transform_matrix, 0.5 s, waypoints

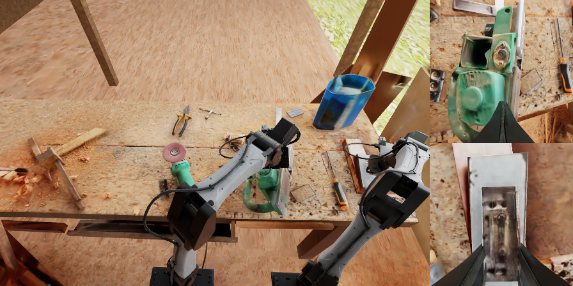R 404 -525 83, 33 -5 -94, -19 -98 -1, 32. L 344 -101 216, 42 -30 -86, -13 -96 27, 0. Camera -109 74 879, 62 4 -78, 4 -100 -1
right matrix: 0.926 -0.187 0.327 0.404 -0.179 -0.982 -0.055 -0.525 0.331 -0.008 -0.943 0.083; gripper: 0.032
left matrix: 0.898 -0.128 0.422 0.344 0.002 -0.955 -0.296 -0.101 0.441 0.266 -0.857 0.216; gripper: 0.000

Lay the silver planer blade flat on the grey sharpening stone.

right matrix: 0.927 -0.188 0.326 0.400 -0.181 -0.982 -0.051 -0.521 0.330 -0.011 -0.944 0.072; gripper: 0.027
left matrix: 0.898 -0.128 0.421 0.344 0.002 -0.955 -0.295 -0.101 0.441 0.266 -0.857 0.216
